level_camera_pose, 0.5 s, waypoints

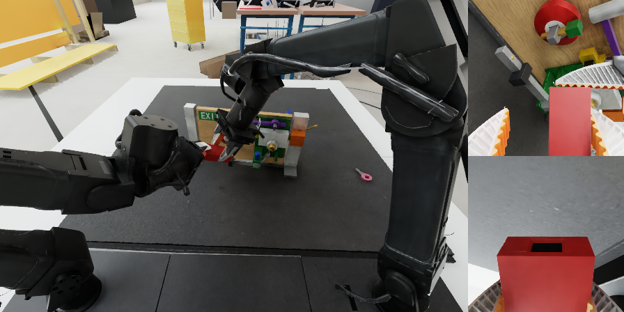R -38 327 404, -51 85 -12, 42 13 -90, 42. L -78 321 381, 41 41 82, 52 -84 16, 43. Camera 487, 0 65 76, 100 0 0
R490582351449585488542513410042 L481580345541541582552416516043

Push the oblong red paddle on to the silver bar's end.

R490582351449585488543513411026 L482578346543540581552416514044
